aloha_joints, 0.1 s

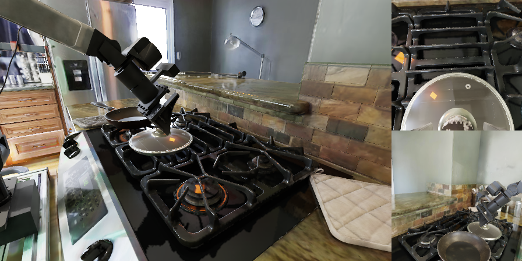R joints -3 92 66 -23 0 0, 401 -18 102, 65 -3 -76, -5 -100 -1, 74. Camera 167 -536 307, 53 77 -36, 82 -57 1
[-0.047, 1.606, 1.147, -0.401, -0.004, 0.001, 1.00]

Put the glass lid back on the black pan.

[-0.047, 1.606, 1.147, -0.400, -0.007, 0.001, 0.41]
